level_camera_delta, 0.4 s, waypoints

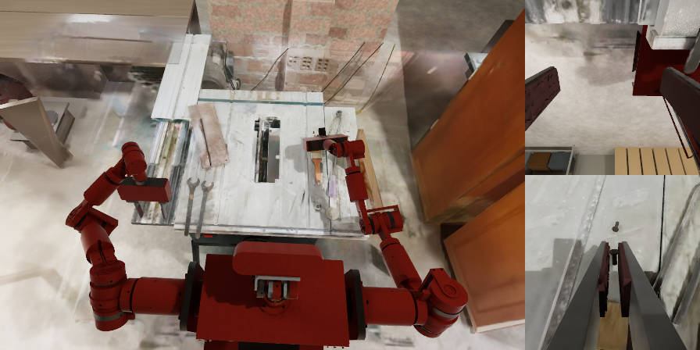R 249 1114 794, -7 72 69, 99 -3 12, 6. L -390 1069 416, -2 95 -31, 100 0 -5, 80. Camera 1156, 1 88 48, 100 -1 0

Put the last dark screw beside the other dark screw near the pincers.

R508512528507513505494 L500500500500500500499
